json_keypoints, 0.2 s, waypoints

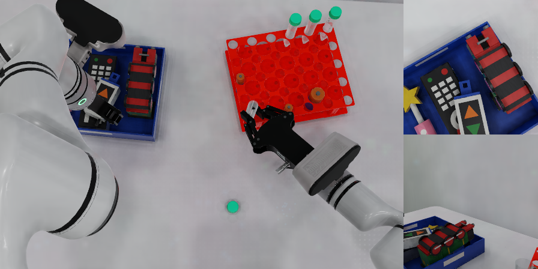R 447 -55 84, 72 61 -34, 64 -76 -1, 16. L 442 193 116, 12 -9 -99, -57 -82 0, 36. Camera 172 31 932, 27 0 -96, 0 -100 0
{"right": {"points": [360.7, -128.4, 124.7, 435.1, -41.5, 84.1, 458.3, -69.0, 83.8]}, "left": {"points": [427.8, 203.7, 235.1, 426.0, 170.2, 116.5, 457.8, 216.6, 116.3]}}

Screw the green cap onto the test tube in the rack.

{"right": {"points": [361.2, -129.3, 141.6, 440.9, -48.8, 100.8, 453.7, -64.1, 100.6]}, "left": {"points": [400.8, 158.2, 226.3, 389.1, 128.7, 107.5, 431.5, 161.4, 107.3]}}
